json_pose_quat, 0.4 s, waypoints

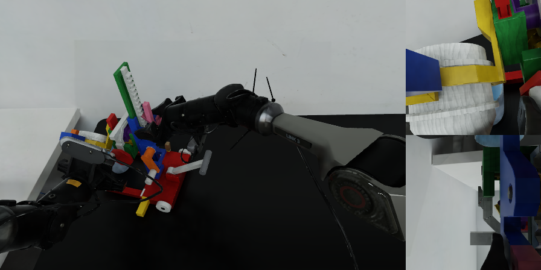R 435 170 229, 24 88 -41, -96 27 0, 56. L 380 266 170, 88 -11 -46, -26 -93 -26, 12. Camera 20 25 635, 68 3 -73, -1 -100 -4
{"right": {"position": [0.435, 0.170, 0.229], "rotation": [0.432, -0.507, 0.669, 0.329], "gripper": 0.056}, "left": {"position": [0.380, 0.266, 0.170], "rotation": [0.043, -0.835, 0.180, -0.519], "gripper": 0.012}}

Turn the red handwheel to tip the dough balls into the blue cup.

{"right": {"position": [0.429, 0.172, 0.202], "rotation": [0.411, -0.509, 0.679, 0.331], "gripper": 0.015}, "left": {"position": [0.381, 0.248, 0.189], "rotation": [0.041, -0.821, 0.195, -0.535], "gripper": 0.005}}
